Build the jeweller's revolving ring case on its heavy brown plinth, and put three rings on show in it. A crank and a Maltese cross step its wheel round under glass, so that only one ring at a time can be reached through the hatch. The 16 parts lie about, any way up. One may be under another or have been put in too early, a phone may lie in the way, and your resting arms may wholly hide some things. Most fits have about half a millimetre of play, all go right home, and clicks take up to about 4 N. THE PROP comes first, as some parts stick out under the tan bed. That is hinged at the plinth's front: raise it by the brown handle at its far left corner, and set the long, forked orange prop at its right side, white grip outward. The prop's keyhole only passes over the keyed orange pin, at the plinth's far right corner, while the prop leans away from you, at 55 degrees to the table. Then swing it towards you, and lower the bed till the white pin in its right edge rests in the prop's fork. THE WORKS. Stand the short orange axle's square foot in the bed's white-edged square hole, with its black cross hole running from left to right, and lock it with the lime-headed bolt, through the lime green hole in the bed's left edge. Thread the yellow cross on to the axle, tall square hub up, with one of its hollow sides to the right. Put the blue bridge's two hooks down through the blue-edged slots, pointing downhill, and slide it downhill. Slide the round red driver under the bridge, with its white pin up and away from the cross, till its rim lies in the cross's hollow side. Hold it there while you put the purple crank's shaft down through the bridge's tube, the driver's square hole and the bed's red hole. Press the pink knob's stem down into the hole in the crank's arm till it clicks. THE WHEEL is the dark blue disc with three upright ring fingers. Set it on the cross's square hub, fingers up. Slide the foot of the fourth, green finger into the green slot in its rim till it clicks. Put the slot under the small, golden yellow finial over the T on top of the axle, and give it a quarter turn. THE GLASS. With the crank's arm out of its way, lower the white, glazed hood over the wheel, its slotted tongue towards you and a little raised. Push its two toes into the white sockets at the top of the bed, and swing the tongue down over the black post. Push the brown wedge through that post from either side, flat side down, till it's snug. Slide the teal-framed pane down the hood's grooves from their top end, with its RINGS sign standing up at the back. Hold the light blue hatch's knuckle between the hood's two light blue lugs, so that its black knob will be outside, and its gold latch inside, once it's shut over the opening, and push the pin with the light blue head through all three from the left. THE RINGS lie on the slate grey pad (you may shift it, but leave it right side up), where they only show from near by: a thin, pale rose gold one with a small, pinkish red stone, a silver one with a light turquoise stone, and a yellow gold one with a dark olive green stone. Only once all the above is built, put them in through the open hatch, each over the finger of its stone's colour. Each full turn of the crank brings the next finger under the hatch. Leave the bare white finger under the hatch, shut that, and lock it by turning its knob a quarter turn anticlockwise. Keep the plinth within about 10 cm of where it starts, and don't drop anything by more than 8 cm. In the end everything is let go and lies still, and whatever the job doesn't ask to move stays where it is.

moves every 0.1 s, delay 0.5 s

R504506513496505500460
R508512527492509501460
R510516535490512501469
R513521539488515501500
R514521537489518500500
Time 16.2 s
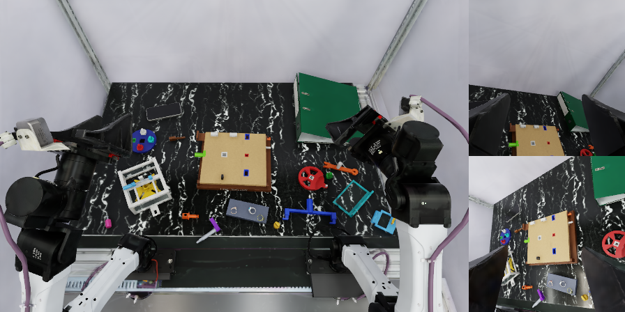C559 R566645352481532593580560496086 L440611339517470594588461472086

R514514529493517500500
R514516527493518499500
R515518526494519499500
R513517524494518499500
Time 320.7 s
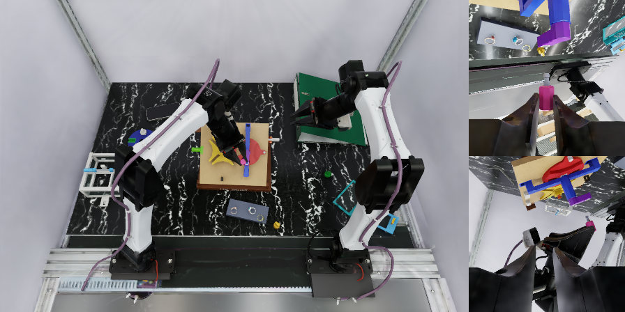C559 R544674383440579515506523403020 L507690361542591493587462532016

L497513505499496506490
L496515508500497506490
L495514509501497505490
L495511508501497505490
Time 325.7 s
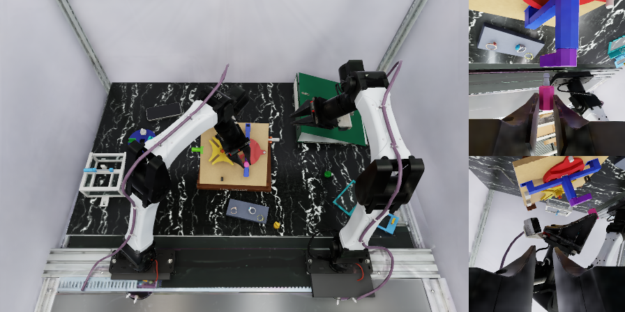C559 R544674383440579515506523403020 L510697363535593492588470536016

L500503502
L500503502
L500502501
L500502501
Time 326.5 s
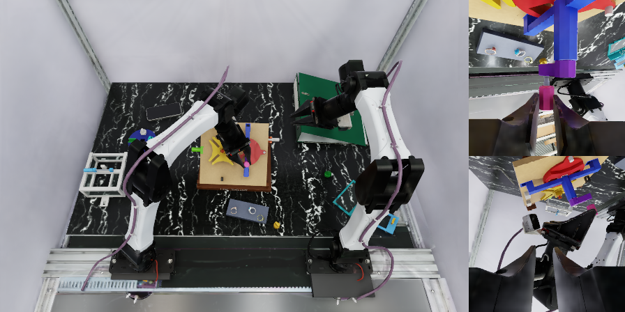C559 R544674383440579515506523403020 L510699364535593492588470536016

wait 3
L500501500
L500502501
L500502502
L500503502
L501503503
L501503503501500501490
L500504503
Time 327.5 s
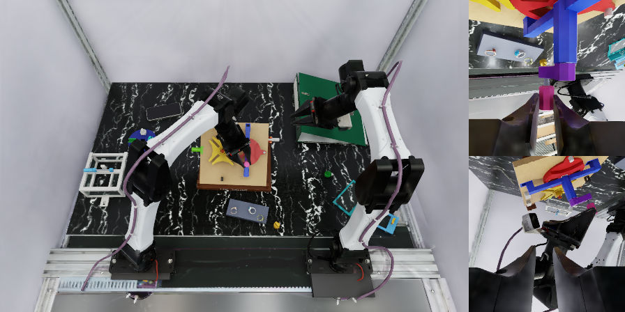C559 R544674383440579515506523403020 L510700364535593492588470535016

L500505504
L500506505
L499507507503499502490
L499508508503499502490
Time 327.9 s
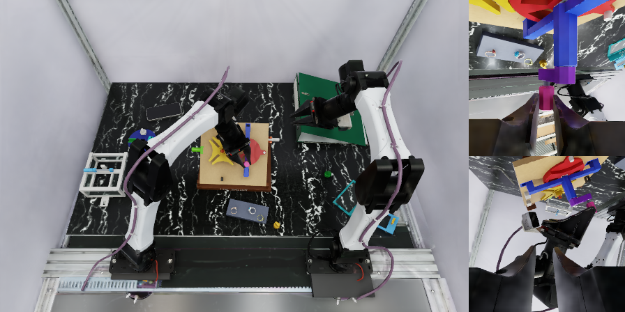C559 R544674383440579515506523403020 L510700365536593492588469536016

L498509509503499502490
L497509510504499503490
L497509511504499503490
L497508511504498504490
L497509512505498504490
L497509512505498504490
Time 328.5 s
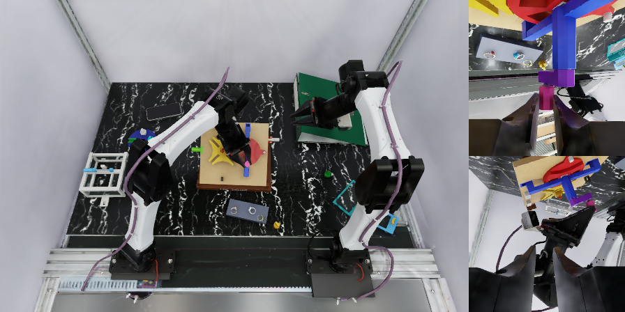C559 R544674383440579515506523403020 L510701365536593492588469536016

L497509512505498504490
L497509512504498504490
L497509512504498504490
L497509512504498504490
L497509511504498504490
L497509511504498503490
L497509511504498503490
L497509511504498503490
L497509511504498504490
L497509511504498503490
L497509511504498503490
L497509511504498503490
L499505506502499501490
L501502500500500499490
L501502500500500499514
L501502501500500500514
L500502501500500500513
L501497497
L498489497
L496483498
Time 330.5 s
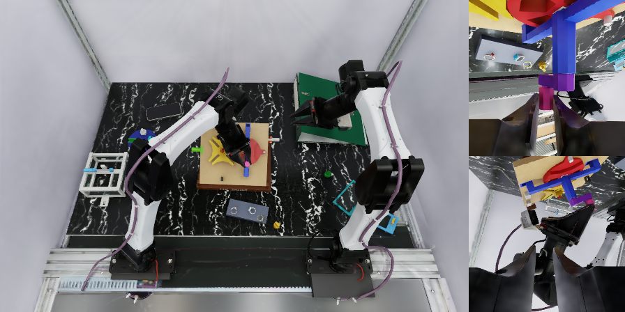C559 R544674383440579515506523403020 L510702366536593492588469536016

L492476502
L488468505
L481466507499500499500
L475468504499499499500
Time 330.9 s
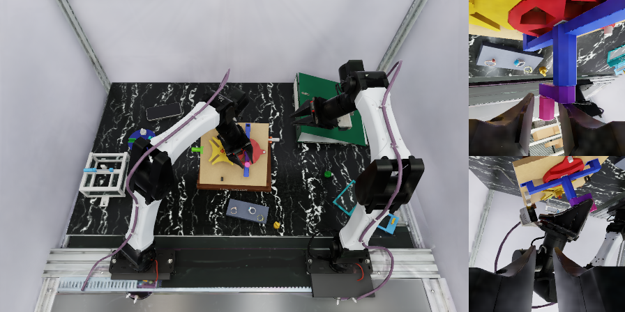C559 R544674383440579515506523403020 L510704367535593493588469536029

L467473504500496501500
L463476507502494502500
L462472510504492503500
L461469512506491503500
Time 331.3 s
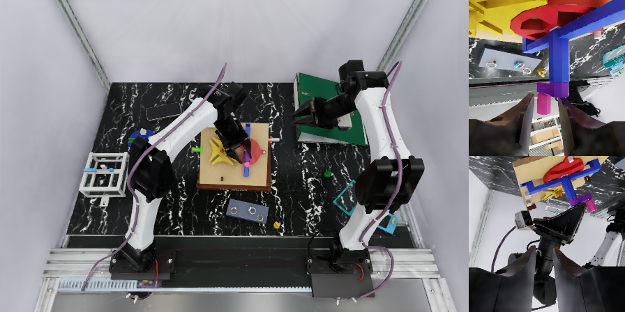C559 R544674383440579515506523403020 L509700371536593496588468536029

L461466513507490503500
L462464514508489503500
L462464516509488503500
L462466516508487504500
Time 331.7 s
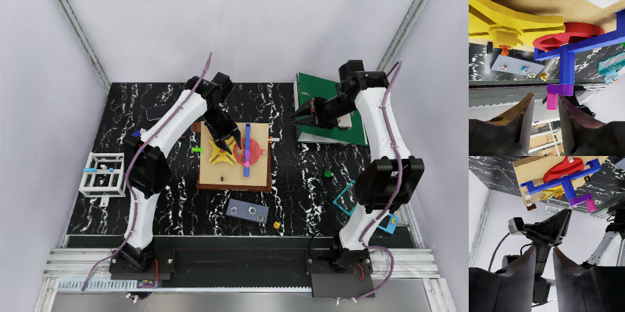C559 R544674383440579515506523403020 L499698378533594500586470541029

L463469515507486504500
L463471515506485504508
L463477515505484504508
L464481515504484504506
